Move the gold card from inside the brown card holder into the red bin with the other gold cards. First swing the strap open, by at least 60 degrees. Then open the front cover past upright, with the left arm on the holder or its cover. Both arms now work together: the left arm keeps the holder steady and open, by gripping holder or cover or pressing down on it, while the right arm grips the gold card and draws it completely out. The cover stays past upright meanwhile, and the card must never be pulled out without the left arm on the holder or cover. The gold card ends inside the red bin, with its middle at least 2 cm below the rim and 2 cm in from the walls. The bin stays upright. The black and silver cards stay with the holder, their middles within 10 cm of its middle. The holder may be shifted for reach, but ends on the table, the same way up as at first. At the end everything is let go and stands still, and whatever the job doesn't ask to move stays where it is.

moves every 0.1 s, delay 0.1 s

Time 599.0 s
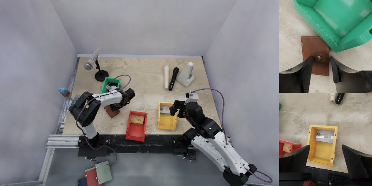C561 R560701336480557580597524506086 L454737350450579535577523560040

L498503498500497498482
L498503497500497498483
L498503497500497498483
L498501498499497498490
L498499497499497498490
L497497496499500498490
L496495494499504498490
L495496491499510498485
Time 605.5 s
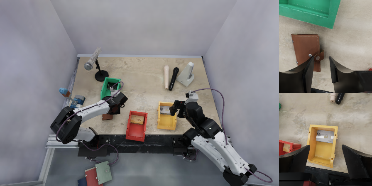C561 R560701336480557580597524506086 L455735343482587546598516510033

L517495505501497497490
L517496504501498497495
L515497503500498497494
L513497503
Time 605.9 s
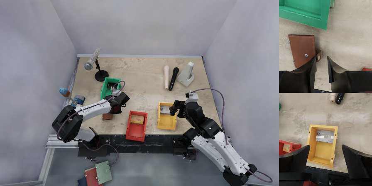C561 R560701336480557580597524506086 L458735343482587546598514511024

L511488504
L510479504
L506475510500499502506
L501475514499499507506
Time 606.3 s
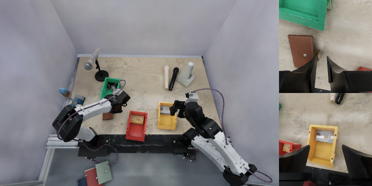C561 R560701336480557580597524506086 L459732344483587546598513512022

L494482516498499511515
L488490515497500515511
L483496512497499516508
L485496509498500514500
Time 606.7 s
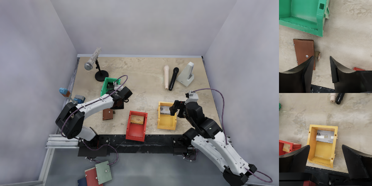C561 R560701336480557580597524506086 L459728349478586545597519512037

L488497507499500513506
L489498505500500512506
L489500504499500513505
L489500503499500513500
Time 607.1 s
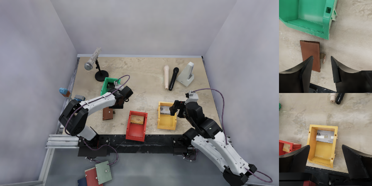C561 R560701336480557580597524506086 L456729349468584543595530511042

L491500503500500513500
L494498503500500510500
L496496504501500508500
L499494504501500505500
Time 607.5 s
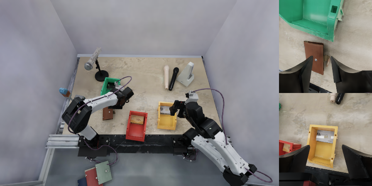C561 R560701336480557580597524506086 L453730350462582542592537511043

L500494504502500504500
L501494504501500504500
L501495503501500504500
L501496503501500503500
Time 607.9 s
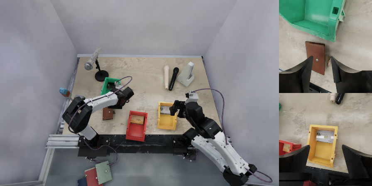C561 R560701336480557580597524506086 L453729350460581543591539511043

L500498501
hold
hold
hold
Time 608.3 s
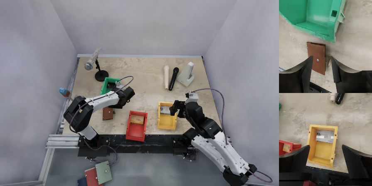C561 R560701336480557580597524506086 L453729351459580543591541511043

hold
hold
L492507497
L484514495
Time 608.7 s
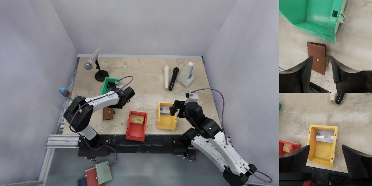C561 R560701336480557580597524506086 L453729351459580543591541511043

L480519494
L479520494
L486513499
L489509499
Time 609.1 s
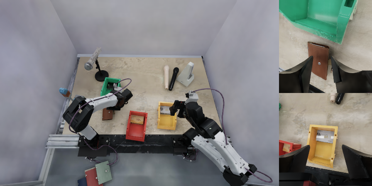C561 R560701336480557580597524506086 L448734349457580542590542512043

L490503498
L489499497
L489493496
L489490496
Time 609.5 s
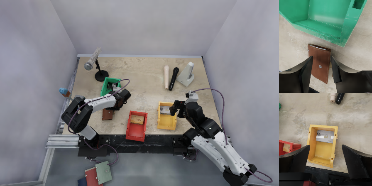C561 R560701336480557580597524506086 L447734350458580543590541512043

L488487494
L487485494
L486484493
L485483494
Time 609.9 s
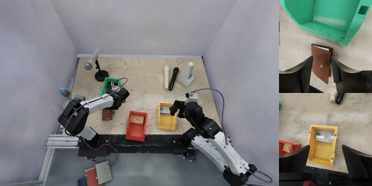C561 R560701336480557580597524506086 L445730350459579545591540513043

L483484493498501496494
L483485492499502491494
L482486491500502487485
L482490487499503486489
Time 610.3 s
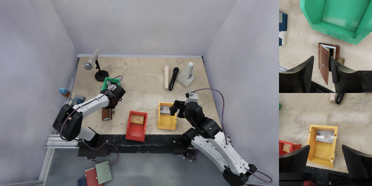C561 R560701336480557580597524506086 L440725349460580545592537515036

R485500500500498500481 L486498487498504485477
R470500500499496499481 L491504489497505484483
R457500501499495499486 L495508491497506483488
R470496505 L501508495498506486500
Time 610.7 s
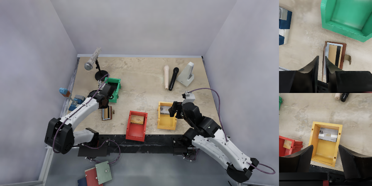C561 R552704333474562575597521516067 L433721346471584545595524518012

R471487511504504503482 L505508497500507488494
R468479513507504506482 L507507499501507489494
R456478512507501506487 L505507499501506489500
R464482510505501505500 L504506499501505491500
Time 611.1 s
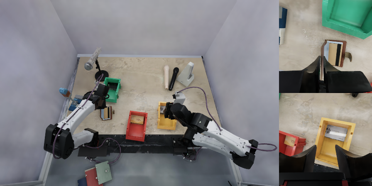C561 R544705333475563573597519518050 L433722346478587545597517516004

R465484510505502505482 L504506500501505492496
R463482510505501506482 L505506500501505494500
R454480509505499506487 L504506500501504494500
R462480508505500506500 L504506500501503495498
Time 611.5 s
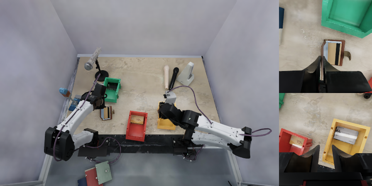C561 R532705334472564572596517523032 L433722346482588545598512514003

R462484508504500505482 L502502499501503493498
R461485507504499505482 L501499499502503492498
R453481507504498506486 L500495499501502492498
R461481508504499506500 L501495500501503494498
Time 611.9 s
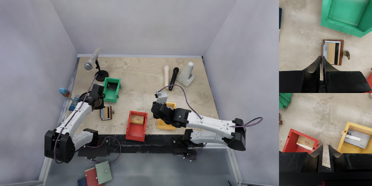C561 R522706334471565570595515526015 L432722346487588546599507514003

R461485507504499505490 L503496500501503492498
R460486506503498505491 L503496500501502489499
R452487505503497505495 L503496500502502487499
R447491505503496504496 L504497500502502485499
